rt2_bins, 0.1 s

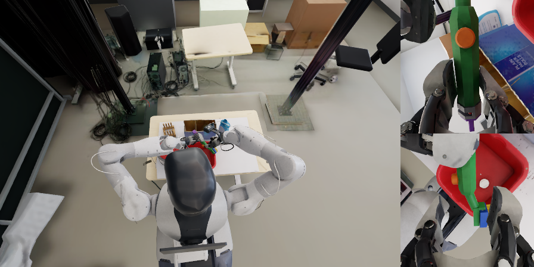R 367 -123 266, 19 58 -79, 65 -68 -34, 58. L 421 -75 246, 34 -82 -46, 0 49 -87, 28. Camera -118 -34 1294, 48 -3 -87, -7 -100 0

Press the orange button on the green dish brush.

0 130 133 124 129 128 128 138 128 128 128 128 128 128 255
